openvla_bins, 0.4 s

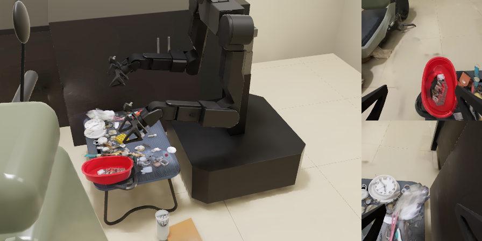R -371 -209 2079, -80 56 20, -28 -65 71, 99. L -236 62 1635, -79 61 2, -30 -42 86, 99. Base. Camera 1227, 0 -83 -56

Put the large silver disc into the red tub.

128 129 130 128 128 128 253 128 130 128 128 128 128 252 128 128 128
